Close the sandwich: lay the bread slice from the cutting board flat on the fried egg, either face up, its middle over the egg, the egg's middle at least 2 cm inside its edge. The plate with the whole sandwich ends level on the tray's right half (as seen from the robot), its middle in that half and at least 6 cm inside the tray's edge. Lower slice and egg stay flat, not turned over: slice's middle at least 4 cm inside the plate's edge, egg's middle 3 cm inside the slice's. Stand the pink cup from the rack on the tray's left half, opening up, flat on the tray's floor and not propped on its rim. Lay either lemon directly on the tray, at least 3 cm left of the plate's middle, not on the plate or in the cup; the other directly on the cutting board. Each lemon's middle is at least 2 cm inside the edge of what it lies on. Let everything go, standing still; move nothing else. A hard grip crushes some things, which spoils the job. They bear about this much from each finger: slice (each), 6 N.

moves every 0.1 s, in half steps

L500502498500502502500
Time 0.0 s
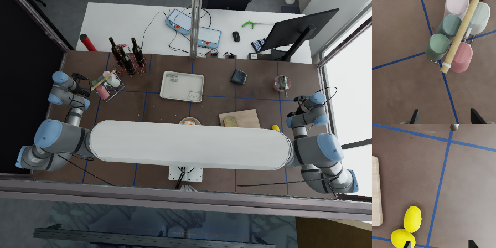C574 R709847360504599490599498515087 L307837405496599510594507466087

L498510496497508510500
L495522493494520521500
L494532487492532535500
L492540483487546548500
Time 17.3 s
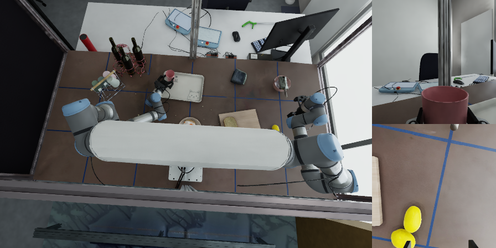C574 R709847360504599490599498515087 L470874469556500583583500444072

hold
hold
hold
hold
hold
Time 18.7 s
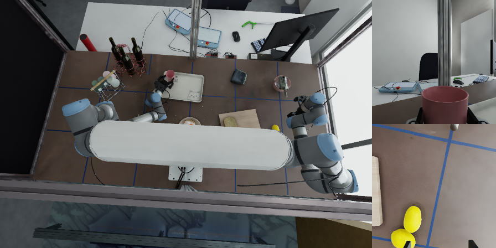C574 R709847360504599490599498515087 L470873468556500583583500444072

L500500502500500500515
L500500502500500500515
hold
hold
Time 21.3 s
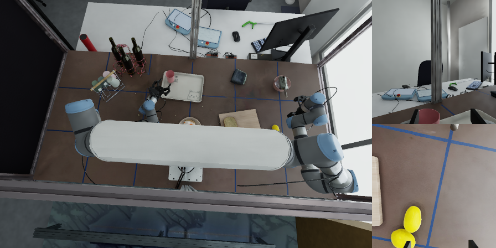C574 R709847360504599490599498515087 L464848441556500583583500444087

hold
hold
L500504502
L500502504
L500502504
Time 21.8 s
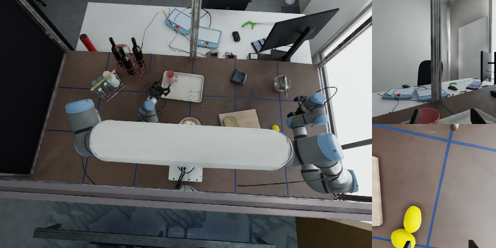C574 R709847360504599490599498515087 L464848441556500583583500444087

hold
hold
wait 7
L503504494496502498500
L514512482489508495500
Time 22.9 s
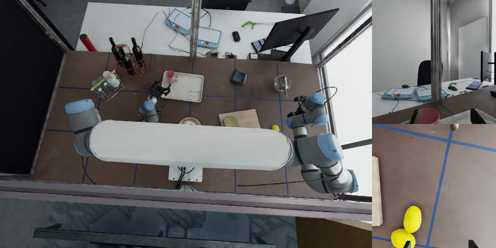C574 R709847360504599490599498515087 L464848441556500583583500444087

L530526462479516492500
L547542438464526488500
L566560408450534484500
L579576378433542481500
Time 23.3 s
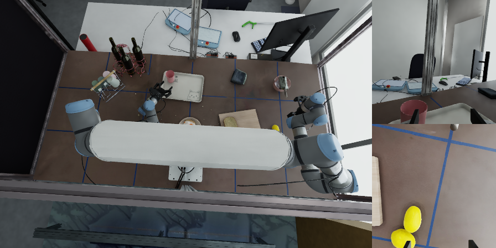C574 R709847360504599490599498515087 L469852435563507577577489437087

L583588348417546479500
L580596320403548481500
L571598295391546482500
L559598274384544487500
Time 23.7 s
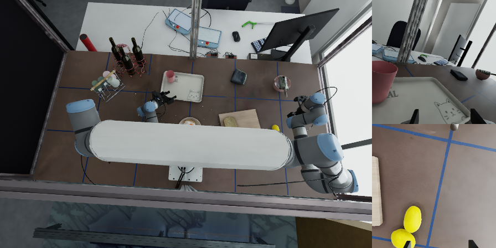C574 R709847360504599490599498515087 L479863416578527556562458434087

L543592260378540492500
L526582251375536498500
L508568253376530506500
L493554261383524511500
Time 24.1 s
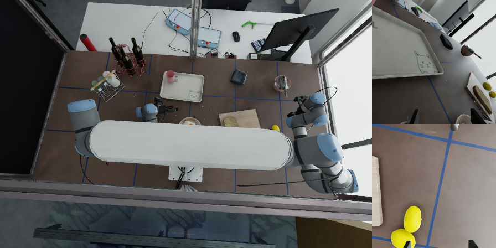C574 R709847360504599490599498515087 L483873388586546524552427454087

L481540281391520516500
L474528306405516517500
L472518340423512517500
L477512382443508513500
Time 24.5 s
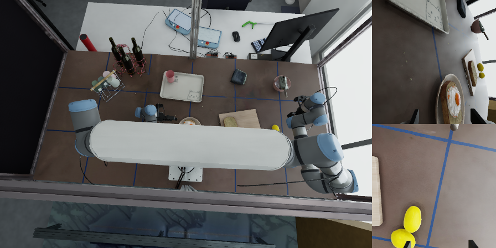C574 R709847360504599490599498515087 L481877364583556497554418483087

L483506421463506510500
L489504453479504506500
L495504474488502503500
L498502486
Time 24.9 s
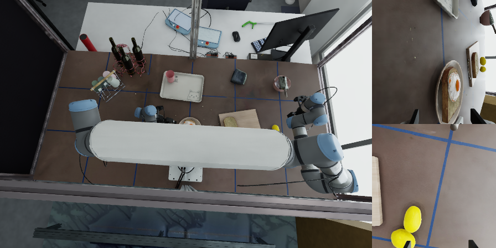C574 R709847360504599490599498515087 L479877357581557489557418491087

L499502492
L499502494
L499502494
L500502496
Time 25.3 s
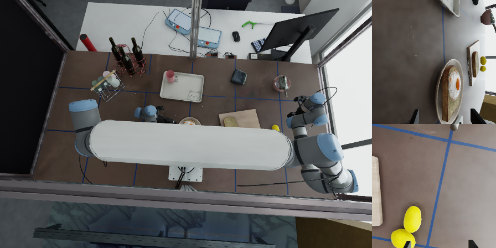C574 R709847360504599490599498515087 L479877357581557489557418492087

hold
hold
hold
hold
hold
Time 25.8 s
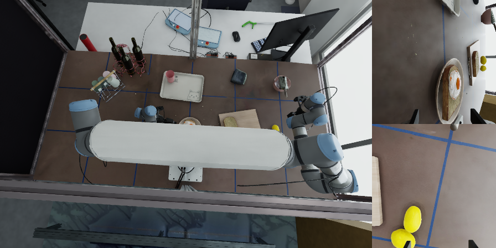C574 R709847360504599490599498515087 L479877356581557488557418492087

L502502502502500500460
L504506502502500500460
L506508499500500500460
L508510499
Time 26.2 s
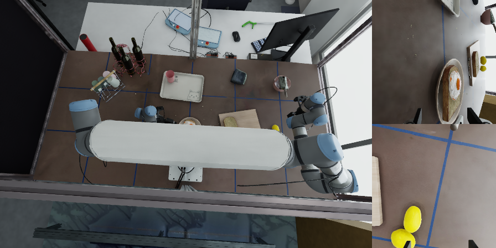C574 R709847360504599490599498515087 L479878356581557489557418492071

L510512499500500500460
L510512499500500500460
L510512497500500500469
L510512497500500500473
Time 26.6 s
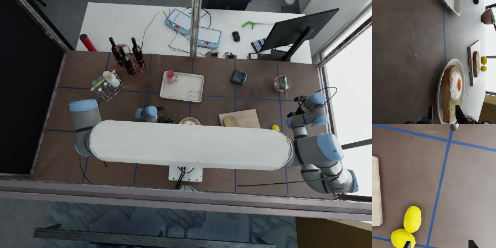C574 R709847360504599490599498515087 L480879356581557489557418492037

L516518496500500500476
L520522496500500500488
L524526495
L524528495
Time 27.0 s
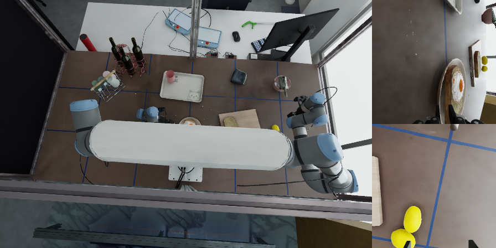C574 R709847360504599490599498515087 L482881356581557489557418492019

L524528495
L522526496
L516520496
L516516496
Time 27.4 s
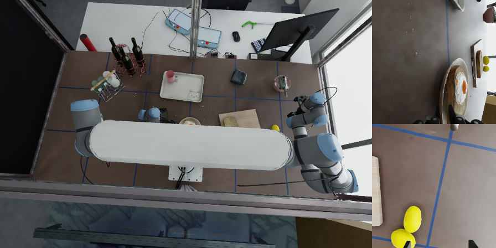C574 R709847360504599490599498515087 L485884355581557489557418492019

L518514496
L518512496
L518510496
L518510498
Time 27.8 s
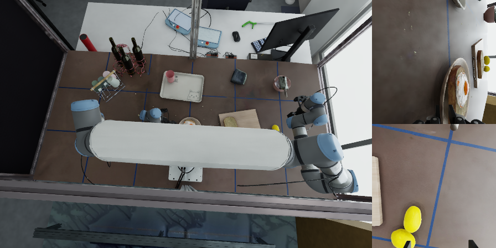C574 R709847360504599490599498515087 L487886355581557489557418492019

L516508498
L514508498
L514506498
L512506497
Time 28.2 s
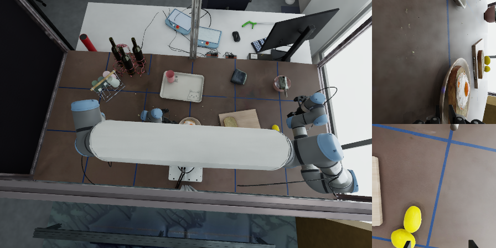C574 R709847360504599490599498515087 L488886355581557489557418492019

L512504497
L510504497
L510504499
L510504499
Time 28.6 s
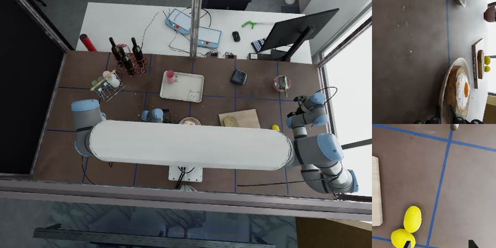C574 R709847360504599490599498515087 L490887354581557489556418492019

L508504499
L508504499
L508504499
L508504499
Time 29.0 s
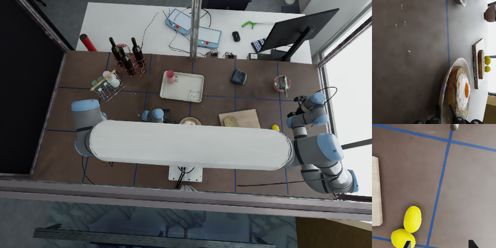C574 R709847360504599490599498515087 L491887354581557489557418492019

L510502497
L510502497
L510502497
L508504499
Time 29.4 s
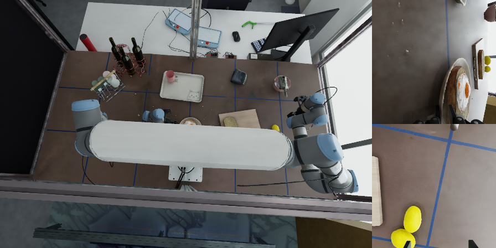C574 R709847360504599490599498515087 L492887354581557489557418492019

L506502499
L504502500
hold
hold
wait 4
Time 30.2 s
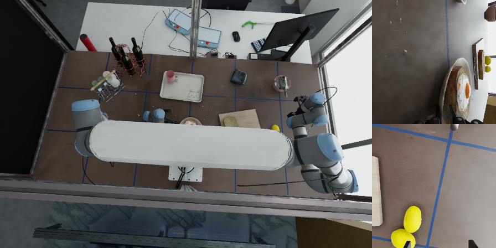C574 R709847360504599490599498515087 L492888354581557489557418492019

L500500500500500500480
L500500500500500500480
L500500500500500500480
hold
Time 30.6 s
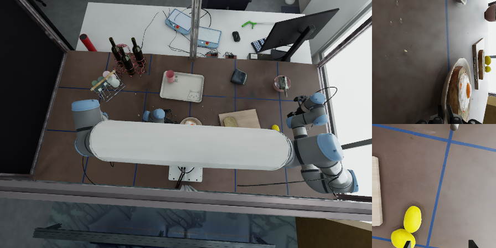C574 R709847360504599490599498515087 L492888354581557489557418492009

L500500500500500500488
L500500500500500500494
L500500500500500500494
L500500500500500500494
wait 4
L500482498
L500462496
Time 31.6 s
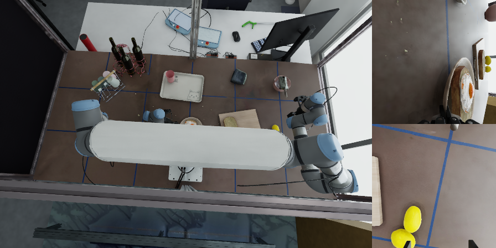C574 R709847360504599490599498515087 L492887354581557489557418492005

L500428496
L498400498
L496408502
L496424504
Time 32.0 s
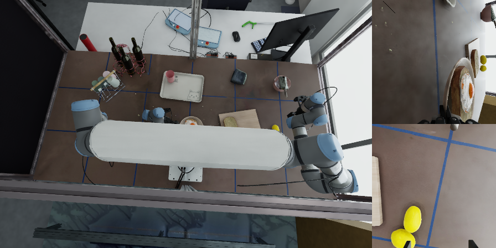C574 R709847360504599490599498515087 L493878353581557489557418492005

L496450502
L498470502
L498484502
L498492504
